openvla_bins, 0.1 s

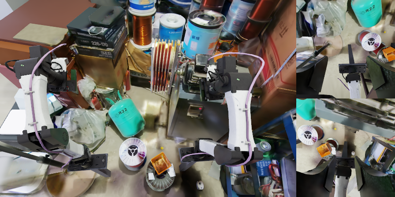R 278 -2 733, -8 8 99, 99 -9 8, 41. L -394 -36 740, -1 12 99, 100 -4 2, 87. Camera 1396, 0 -55 -83

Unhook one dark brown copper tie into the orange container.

122 126 129 136 129 132 118 128 128 128 128 128 128 255
